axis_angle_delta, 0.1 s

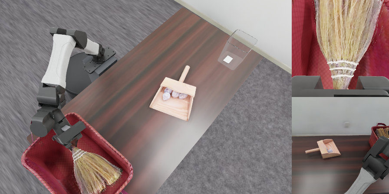R 332 -412 126, 67 -18 -72, 0 -97 24, 15. Camera 676 -361 959, -30 34 -89, 74 67 1

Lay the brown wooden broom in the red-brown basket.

position: -0.2 -0.2 -3.9; rotation: 0.26 0.96 0.00 7.6; gripper: 0.0
